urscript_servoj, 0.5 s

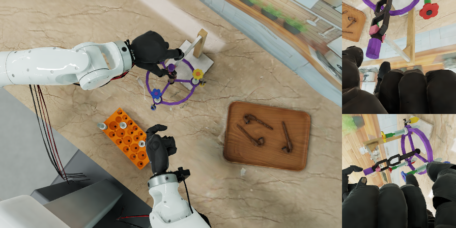R joints 24 -40 -66 -131 -77 37 9, 391 -82 220, 62 3 -79, -42 -83 -36, 23, tips -27 -117 187, -9 -152 198, -24 -119 109, -11 -114 98, 0 -120 88. L joints 28 -49 -26 -101 21 26 -31, 548 26 297, 0 -50 -86, 100 0 0, 34, tips -46 131 201, -36 167 196, -32 128 106, -16 126 95, -5 130 83. Camera 352 -123 1292, 9 6 -99, 61 -79 0
servoj([0.4172, -0.6900, -1.1526, -2.2901, -1.3383, 0.6478, 0.1530]) # right
rq_move(192) # right
set_thumb([-0.027, -0.117, 0.187]) # right
set_index([-0.009, -0.152, 0.198]) # right
set_middle([-0.024, -0.119, 0.109]) # right
set_ring([-0.011, -0.114, 0.098]) # right
set_little([0.000, -0.120, 0.088]) # right
servoj([0.4940, -0.8570, -0.4460, -1.7615, 0.3687, 0.4485, -0.5390]) # left
rq_move(161) # left
set_thumb([-0.046, 0.131, 0.201]) # left
set_index([-0.036, 0.167, 0.196]) # left
set_middle([-0.032, 0.128, 0.106]) # left
set_ring([-0.016, 0.126, 0.095]) # left
set_little([-0.005, 0.130, 0.083]) # left

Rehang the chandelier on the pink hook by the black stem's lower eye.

rq_move(186) # right
servoj([0.5170, -0.8790, -0.4291, -1.7455, 0.3847, 0.4550, -0.5087]) # left
rq_move(154) # left
set_thumb([-0.046, 0.132, 0.201]) # left
